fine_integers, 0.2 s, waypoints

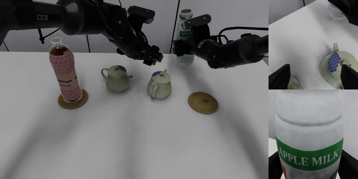R 622 -183 131, 93 19 -30, 25 -95 19, 67. L 504 -29 138, 55 -39 -74, -58 -82 0, 69. Camera 27 4 442, 73 -1 -68, 0 -100 2
62206,-18274,13144,24795,5080,18592,6660,50357,-2883,13807,26122,-8335,10102,6900

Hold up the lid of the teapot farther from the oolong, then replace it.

62199,-18215,13144,24797,5198,18528,3545,48975,-6427,13364,25372,-8923,10534,6990
